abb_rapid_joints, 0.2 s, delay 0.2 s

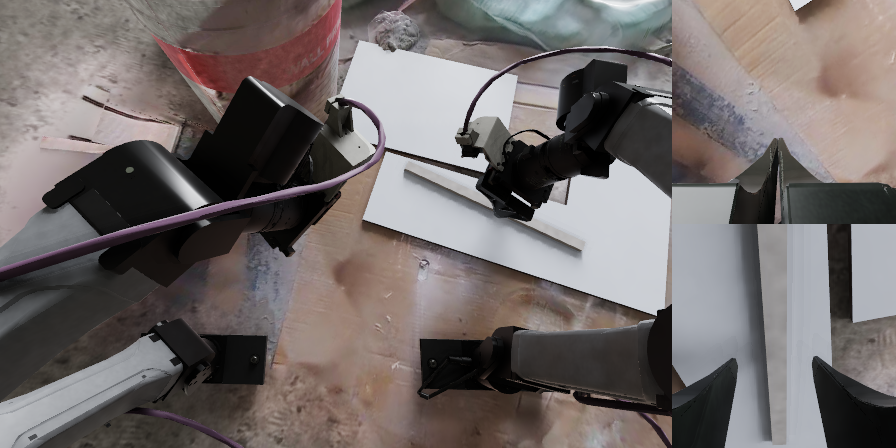R joints -13 93 57 -50 -16 -74, 272 -277 54, 12 25 -96, 89 -46 -1, 57. L joints -41 67 57 -51 4 7, 191 57 161, 33 -37 -87, -75 -66 0, 0. Camera 55 1 591, 30 3 -95, 2 -100 -2
T_ROB_R: MoveAbsJ [-12.5,93.4,57.4,-50.2,-15.7,-74.4], vmax, fine, tool0;
T_ROB_R: g_MoveTo 56.6;
T_ROB_L: MoveAbsJ [-40.5,67.1,57.1,-50.9,4.0,7.1], vmax, fine, tool0;
T_ROB_L: g_MoveTo 0.0;

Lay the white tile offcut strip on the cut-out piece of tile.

T_ROB_R: MoveAbsJ [-13.1,96.7,51.4,-40.8,-15.8,-74.4], vmax, fine, tool0;
T_ROB_R: g_MoveTo 55.6;
